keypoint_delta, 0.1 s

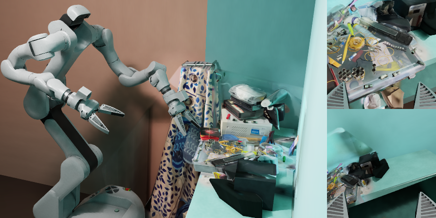R -219 615 1504, 87 38 -31, -43 28 -86, 119. L 148 759 1755, 53 75 -41, -61 0 -79, 119. Camera 916, 0 34 94, 100 0 0

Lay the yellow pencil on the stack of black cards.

L526499501531498536473499464
